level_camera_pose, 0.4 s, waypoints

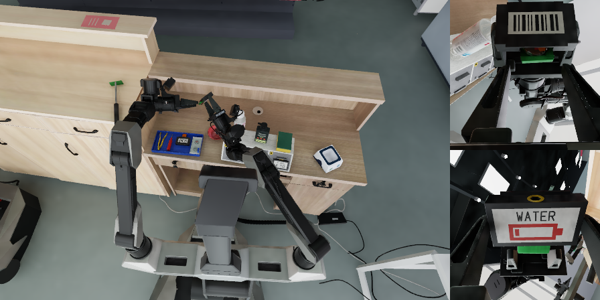R -75 729 674, -50 -55 67, -29 83 47, 76. L -128 724 651, 95 21 22, 29 -83 -47, 45. Camera 1104, -1 86 51, 100 1 0
R481682418450445567471583547076 L468681413595521522529417453045

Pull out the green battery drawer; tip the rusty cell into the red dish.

R481682418450445567471583547035 L472682415595521522529417452044
